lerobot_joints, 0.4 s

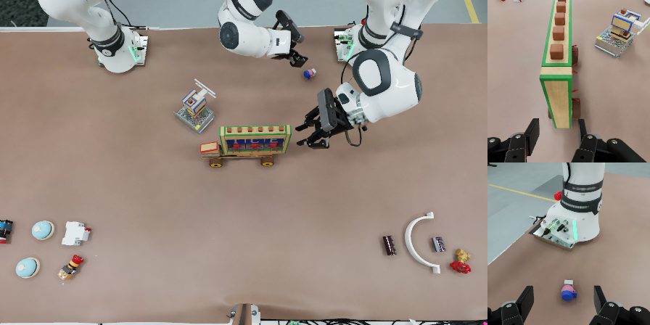R joints 37 33 44 -109 58 162 -102, 122 215 192, -39 67 -63, 87 49 -1, 72. L joints -4 3 -22 -138 -70 141 120, 449 200 182, 2 -70 -72, -100 -3 0, 48. Camera 861 37 1038, -35 -2 -94, -1 100 -2
{"right_j1.pos": 36.6, "right_j2.pos": 33.3, "right_j3.pos": 43.8, "right_j4.pos": -108.7, "right_j5.pos": 57.5, "right_j6.pos": 162.1, "right_j7.pos": -101.8, "right_grip.pos": 82, "left_j1.pos": -4.2, "left_j2.pos": 2.7, "left_j3.pos": -22.2, "left_j4.pos": -138.3, "left_j5.pos": -70.3, "left_j6.pos": 140.7, "left_j7.pos": 120.3, "left_grip.pos": 55}

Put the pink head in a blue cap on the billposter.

{"right_j1.pos": 38.7, "right_j2.pos": 44.5, "right_j3.pos": 44.5, "right_j4.pos": -103.2, "right_j5.pos": 58.0, "right_j6.pos": 166.9, "right_j7.pos": -108.2, "right_grip.pos": 81, "left_j1.pos": -4.2, "left_j2.pos": 2.7, "left_j3.pos": -22.2, "left_j4.pos": -138.3, "left_j5.pos": -70.3, "left_j6.pos": 140.7, "left_j7.pos": 120.3, "left_grip.pos": 54}
